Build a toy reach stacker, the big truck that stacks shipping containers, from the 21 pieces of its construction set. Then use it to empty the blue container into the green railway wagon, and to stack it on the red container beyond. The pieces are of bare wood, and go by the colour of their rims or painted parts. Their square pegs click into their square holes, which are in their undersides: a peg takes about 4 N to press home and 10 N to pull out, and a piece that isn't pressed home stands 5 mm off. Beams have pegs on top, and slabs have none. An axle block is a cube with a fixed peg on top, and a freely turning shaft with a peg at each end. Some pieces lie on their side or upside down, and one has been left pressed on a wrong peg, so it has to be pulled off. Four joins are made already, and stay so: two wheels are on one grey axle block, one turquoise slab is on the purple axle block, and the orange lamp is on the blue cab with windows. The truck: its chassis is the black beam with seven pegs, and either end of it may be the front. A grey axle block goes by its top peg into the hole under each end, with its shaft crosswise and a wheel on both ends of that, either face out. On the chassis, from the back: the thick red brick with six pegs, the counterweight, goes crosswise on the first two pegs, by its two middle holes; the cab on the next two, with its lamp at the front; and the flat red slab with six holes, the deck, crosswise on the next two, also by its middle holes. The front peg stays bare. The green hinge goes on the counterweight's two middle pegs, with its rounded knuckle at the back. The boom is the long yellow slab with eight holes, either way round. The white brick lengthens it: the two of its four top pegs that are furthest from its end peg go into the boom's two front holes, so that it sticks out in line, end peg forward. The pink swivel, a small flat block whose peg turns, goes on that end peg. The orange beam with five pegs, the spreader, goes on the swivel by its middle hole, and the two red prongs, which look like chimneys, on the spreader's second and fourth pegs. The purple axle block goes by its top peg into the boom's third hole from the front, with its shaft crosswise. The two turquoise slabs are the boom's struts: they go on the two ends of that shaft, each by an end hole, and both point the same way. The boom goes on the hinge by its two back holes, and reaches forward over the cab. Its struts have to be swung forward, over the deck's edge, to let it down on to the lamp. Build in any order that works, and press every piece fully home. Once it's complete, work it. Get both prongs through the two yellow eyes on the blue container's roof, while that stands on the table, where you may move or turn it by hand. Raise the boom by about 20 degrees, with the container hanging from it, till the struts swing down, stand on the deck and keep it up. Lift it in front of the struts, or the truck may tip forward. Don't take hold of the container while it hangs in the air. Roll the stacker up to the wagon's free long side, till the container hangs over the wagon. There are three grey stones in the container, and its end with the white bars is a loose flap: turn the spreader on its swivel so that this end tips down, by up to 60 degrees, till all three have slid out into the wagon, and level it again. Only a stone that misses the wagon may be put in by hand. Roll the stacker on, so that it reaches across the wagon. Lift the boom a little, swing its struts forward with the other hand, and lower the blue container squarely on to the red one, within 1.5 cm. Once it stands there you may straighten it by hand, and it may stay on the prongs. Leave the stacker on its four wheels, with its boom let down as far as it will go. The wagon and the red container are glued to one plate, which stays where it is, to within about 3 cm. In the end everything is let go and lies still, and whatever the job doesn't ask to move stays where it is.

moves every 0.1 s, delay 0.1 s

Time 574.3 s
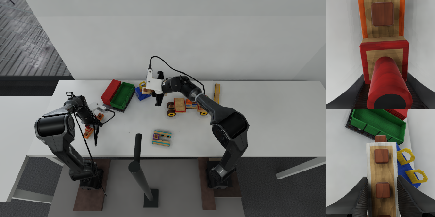C557 R486673387447573542504453588031 L403720357498600497591501460031

R526507522508513498490 L509473501
R528503525510514499490 L521474500503499495490
R530500525512513500490 L532478500504498492490
R531499525513514500490 L540480501505497490490
R531497523515512502490 L543480500504497489490
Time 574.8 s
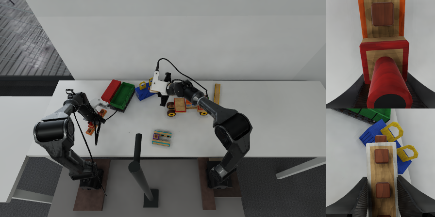C557 R497678394458570557518444581031 L412712360505600504592497460031

R530495521516511503490 L543481498504497489490
R529493520518509503490 L543481496504498488490
R521492512518504506490 L543480494503498488490
R514491504518499509490 L544480492503498487490
R509491499518496510490 L544479491503498487490
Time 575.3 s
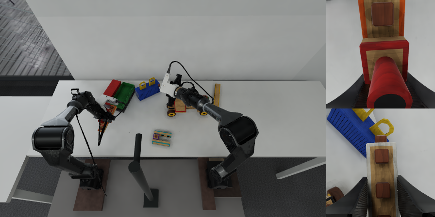C557 R508680398464557573529432567031 L429705361519597511591487462031

R501492491514492511490 L543479490502498486490
R494494483511488512490 L543478489502498486490
R489496477508486512490 L543477488501498485490
R486498472505485512490 L542476486501499485490
R484500469502485512490 L542475485501499484490
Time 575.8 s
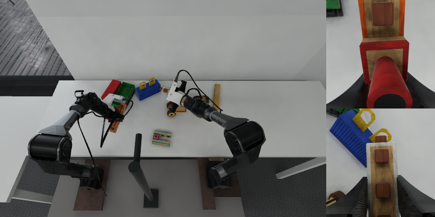C557 R509680391448543574532429563031 L446698358535592516588473462031

R484502468500485512490 L541475484500499484490
R485504466498485512490 L541474483499499484490
R486505465496485511490 L540473481499500484490
R486505464494485511490 L540472480499500483490
R487506463493486510490 L538471478498500483490
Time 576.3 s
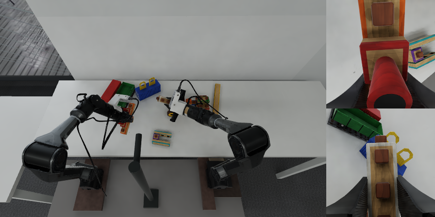C557 R503682376430538561528436572031 L461689351551585516582458460031

R488507462492486510490 L537470477497501483490
R490508462491487510490 L536469477497501482490
R491507462490487509490 L535468475496501482490
R492507462489488509490 L534468474496501482490
R493506466489489508490 L531470475496502483490
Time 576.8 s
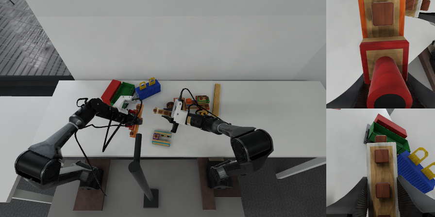C557 R500685360418536544521447582031 L474680343566574514572443460031

R495505474490492507490 L524475481496501486490
R496504478491493506490 L519484489497500490490
R497504480491494505490 L516491495497499493490
R497504482492495505490 L514495498498499494490
R498504484492496505490 L513495501499498494490
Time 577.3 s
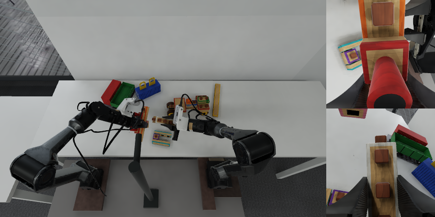C557 R499686349412535532515456589031 L480676337572569510566437460031

R498504487493497505490 L512496502498498495490
R498504489493497504490 L511496503498498495490
R498503491493497504490 L510497503498499496490
R498503491493497504490 L510496503498498496490
R498503490493498504490 L510496502499498495490
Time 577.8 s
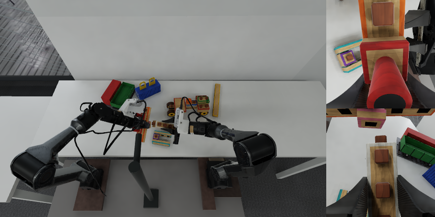C557 R498686345410535527512460591031 L483677337572568510566436460031

R498503493494498504490 L509495502499498495490
R498503496495499504490 L507495503498498496490
R498502498496500503490 L506495503498499496490
R499503499496500503490 L506494503498499496490
R499503500496500503490 L506493502499499496490
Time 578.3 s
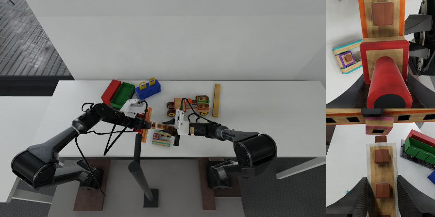C557 R498686343409534525511462592031 L483678337573568510566436460031

R499503500496500503490 L506493502499499496490
R499503500496500502490 L505494502499499496490
R500503501497501501490 L503495502
R500502502 L502496502
L500498502
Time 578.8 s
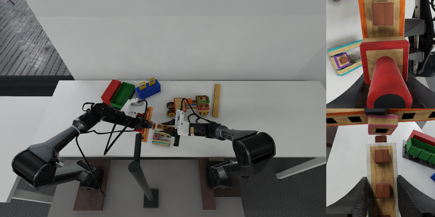C557 R498687343409533524511465593031 L485676338575565510563433462031

hold
hold
hold
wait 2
L499501499503503501490
L498502499507507501490
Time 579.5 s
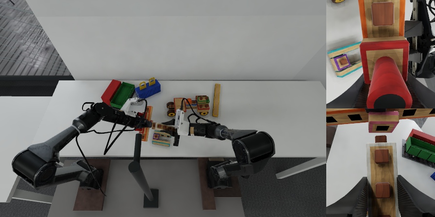C557 R498687343409533524512465593031 L485676338575565510563433461031

L498503499508508501490
L499505499507508501490
L500504498504506501490
L499504497501503501490
L499503496
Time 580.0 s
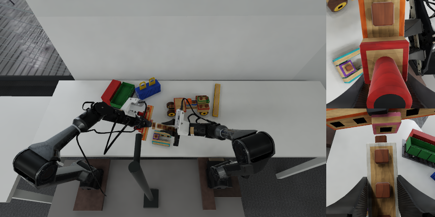C557 R498687343409533524512465593031 L484677339575565511560438449031

L499502496
L499503496
L499502496
L499502496
L499502496
L500502497
hold
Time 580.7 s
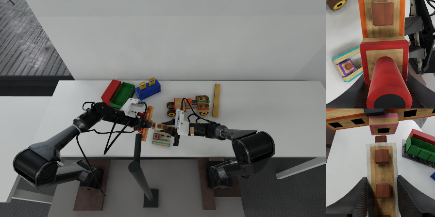C557 R498687343409533524512465593031 L484677339575565510560438450031

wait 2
L502501499
L503503499
L503503499
L502502500
L503502502
